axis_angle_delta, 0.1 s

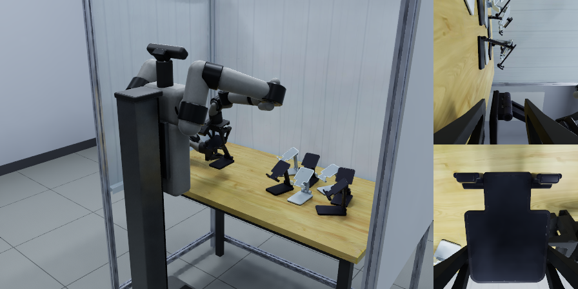R 313 22 192, 21 2 -98, -1 100 2, 67. L 413 73 87, 10 -100 1, -1 1 100, 38. Camera -1053 -1133 821, 71 61 -34, 65 -76 0

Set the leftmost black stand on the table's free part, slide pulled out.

right position: -1.5 0.5 -0.6; rotation: -0.72 0.68 -0.13 0.8; gripper: 5.2
left position: 0.0 0.2 0.0; rotation: 0.91 -0.40 0.08 0.2; gripper: 3.8
